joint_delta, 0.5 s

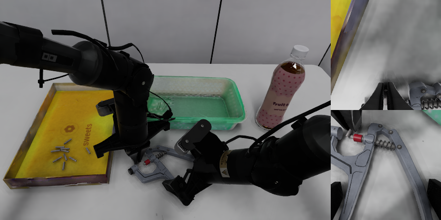R joints 38 113 -36 -21 -26 8, 286 -40 15, 42 54 -72, 78 -62 -1, 98. L joints -38 122 -81 2 54 -69, 314 67 16, -2 2 -100, 51 -86 -3, 3. Camera 15 2 445, 73 0 -68, 1 -100 1

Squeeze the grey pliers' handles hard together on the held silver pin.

R510501500518500493501 L499495501500499499497
